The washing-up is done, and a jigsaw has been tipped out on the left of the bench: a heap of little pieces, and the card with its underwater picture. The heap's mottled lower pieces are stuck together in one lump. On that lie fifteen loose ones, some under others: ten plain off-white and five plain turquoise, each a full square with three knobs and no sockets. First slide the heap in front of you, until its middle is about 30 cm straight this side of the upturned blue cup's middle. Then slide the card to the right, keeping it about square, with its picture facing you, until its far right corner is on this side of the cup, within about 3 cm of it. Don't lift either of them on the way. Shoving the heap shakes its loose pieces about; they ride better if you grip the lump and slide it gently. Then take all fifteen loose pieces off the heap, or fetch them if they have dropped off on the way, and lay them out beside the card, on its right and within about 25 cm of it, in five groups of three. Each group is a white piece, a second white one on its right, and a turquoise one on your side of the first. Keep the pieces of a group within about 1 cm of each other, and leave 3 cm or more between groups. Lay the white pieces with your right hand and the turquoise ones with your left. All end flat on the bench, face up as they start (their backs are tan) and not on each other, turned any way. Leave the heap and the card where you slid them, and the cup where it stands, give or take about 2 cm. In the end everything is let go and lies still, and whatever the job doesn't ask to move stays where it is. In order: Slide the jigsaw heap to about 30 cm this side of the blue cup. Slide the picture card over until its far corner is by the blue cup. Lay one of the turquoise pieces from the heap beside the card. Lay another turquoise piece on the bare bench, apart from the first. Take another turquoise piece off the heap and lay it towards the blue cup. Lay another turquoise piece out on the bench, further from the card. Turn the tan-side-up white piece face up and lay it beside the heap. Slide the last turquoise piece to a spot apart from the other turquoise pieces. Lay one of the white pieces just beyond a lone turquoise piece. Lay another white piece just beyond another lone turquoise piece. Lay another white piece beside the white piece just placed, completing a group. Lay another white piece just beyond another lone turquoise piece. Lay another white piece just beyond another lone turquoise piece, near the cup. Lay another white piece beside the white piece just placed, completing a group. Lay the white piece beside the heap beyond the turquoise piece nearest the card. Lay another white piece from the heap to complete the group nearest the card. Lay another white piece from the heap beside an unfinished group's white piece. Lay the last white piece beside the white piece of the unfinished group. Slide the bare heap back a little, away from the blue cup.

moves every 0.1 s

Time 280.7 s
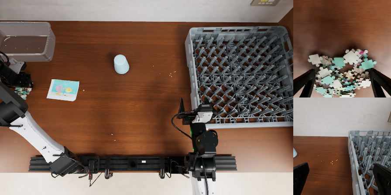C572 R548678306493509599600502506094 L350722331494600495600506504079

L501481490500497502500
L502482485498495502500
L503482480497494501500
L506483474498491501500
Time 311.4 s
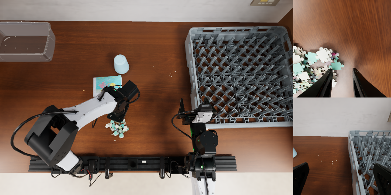C572 R548678306493509599600502506094 L471720298495600499533503594030

L495505493
L497504495
L498502497
L499501498
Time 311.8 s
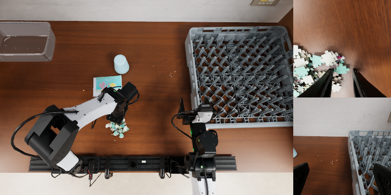C572 R548678306493509599600502506094 L470722297494600497533505594030

hold
hold
L500500500500500499487
L500500500500500499487
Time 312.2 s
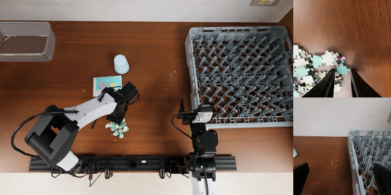C572 R548678306493509599600502506094 L470722296494600497533505594022

L500500500500500500494
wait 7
L504494505503500498500
L509488510505500496500
L509478510505500496500
L509469510505500496500
L510466516505504496500
